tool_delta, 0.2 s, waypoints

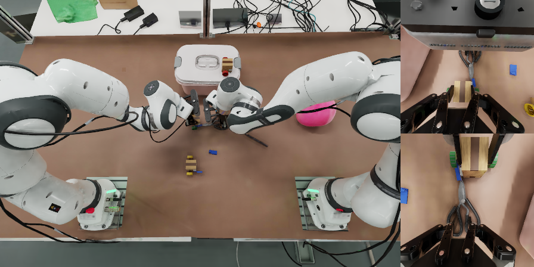R 101 919 379, 1 100 -1, -13 1 99, 30. L -41 883 383, 42 91 6, 13 0 -99, 44. Camera 932, -1 95 32, 100 1 0

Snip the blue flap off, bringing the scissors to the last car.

R498501498500501500470 L501501499500500500461
